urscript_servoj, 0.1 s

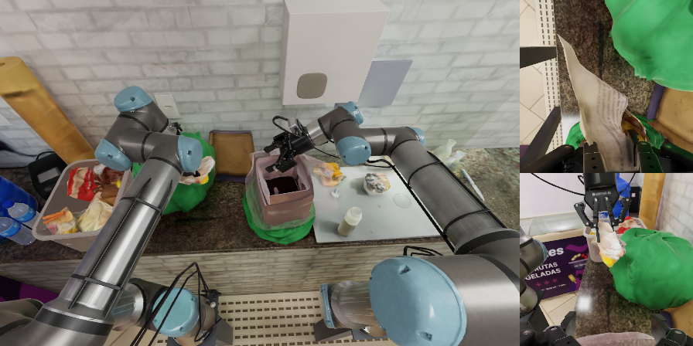R joints 90 -99 109 -97 -36 88, 415 36 364, -3 81 -58, 100 1 -3, 87. L joints 75 -109 106 -96 -104 72, 397 274 354, 8 -27 -96, 100 4 8, 33. Camera -116 73 967, 62 -2 -78, -4 -100 -1
servoj([1.5642, -1.7203, 1.8965, -1.6871, -0.6270, 1.5413]) # right
rq_move(2) # right
servoj([1.3063, -1.8944, 1.8497, -1.6767, -1.8152, 1.2631]) # left
rq_move(159) # left

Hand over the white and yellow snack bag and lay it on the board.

servoj([1.6218, -1.7058, 1.8980, -1.7532, -0.6147, 1.6108]) # right
rq_move(0) # right
servoj([1.1231, -1.8360, 1.8586, -1.7643, -1.8728, 1.0700]) # left
rq_move(162) # left
